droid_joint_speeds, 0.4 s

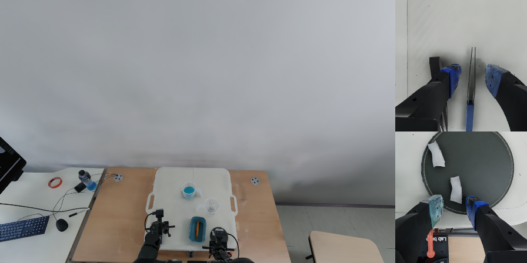R joints -10 20 -33 81 29 -29 -23, 222 -131 16, 54 -3 -84, -5 -100 0, 24. L joints -12 -15 15 60 -25 12 46, 297 195 12, 34 4 -94, 12 -99 0, 27. Camera -88 14 1238, 70 -1 -72, 1 -100 3

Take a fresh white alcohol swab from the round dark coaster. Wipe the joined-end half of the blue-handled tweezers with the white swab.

[-0.01, 0.00, 0.00, 0.01, -0.01, 0.00, 0.00, 1.00, 0.00, 0.00, -0.01, -0.01, -0.01, -0.02, 0.00, 1.00]
